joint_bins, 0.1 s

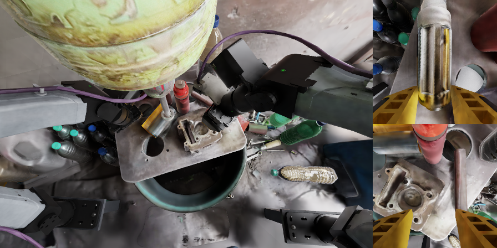R joints 45 102 76 -41 -4 -10, 288 -61 113, 24 32 -92, 82 -57 1, 56. L joints -33 100 55 -35 -19 -73, 298 228 28, 32 18 -93, 66 -75 8, 41. Camera 71 -5 542, 38 5 -92, 5 -100 -4

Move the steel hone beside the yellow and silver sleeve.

121 130 131 124 126 121 151 124 118 119 127 129 131 0
